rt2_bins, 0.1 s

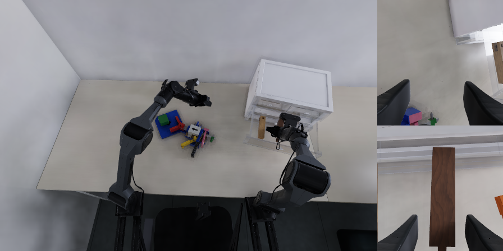R 332 -416 112, 47 -15 -87, -31 -95 0, 46. L 454 -42 174, 14 -70 -70, -37 -69 62, 52. Camera -93 13 992, 46 2 -89, 3 -100 -1

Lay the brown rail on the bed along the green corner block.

0 129 128 127 128 128 128 133 128 128 128 128 128 128 120
